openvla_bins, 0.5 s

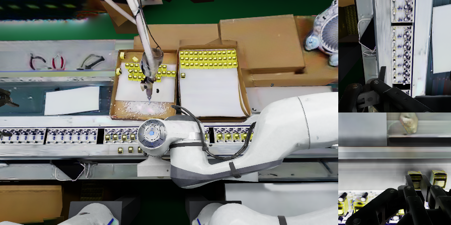R -40 147 762, 1 29 96, -100 1 0, 17. L -484 25 582, 0 30 95, 0 -95 30, 88. Camera 762, -1 -29 -96

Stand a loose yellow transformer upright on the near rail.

128 128 128 128 128 128 0 128 128 128 128 128 128 255
